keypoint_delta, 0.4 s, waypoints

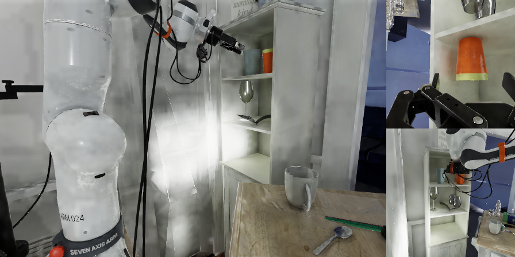R 225 -148 903, 86 50 -11, 13 -1 99, 89. Camera 388, -1 20 98, 100 5 0

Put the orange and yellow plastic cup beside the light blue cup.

R498506494499502505498503496
